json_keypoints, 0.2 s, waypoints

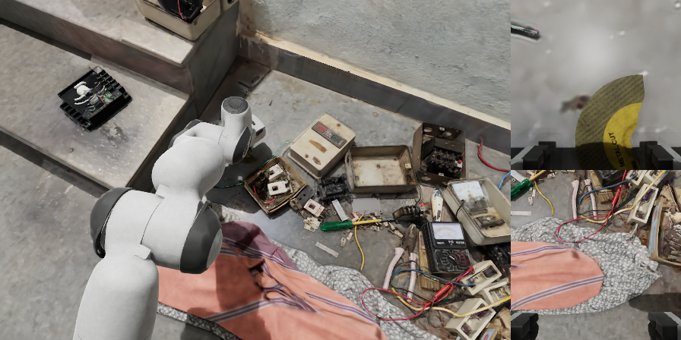R 336 -255 329, 2 -1 -100, 1 -100 1, 78. L 685 410 21, 0 -1 -100, 93 -37 0, 68. Camera 263 118 1000, 37 20 -91, 50 -87 1
{"right": {"points": [333.0, -253.5, 449.4, 335.2, -206.2, 328.7, 336.0, -304.2, 330.1]}, "left": {"points": [685.4, 411.4, 141.1, 726.0, 394.0, 21.1, 644.3, 426.7, 21.0]}}

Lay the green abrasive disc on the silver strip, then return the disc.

{"left": {"points": [689.8, 411.9, 132.1, 732.0, 395.9, 12.2, 648.3, 427.7, 11.9]}}
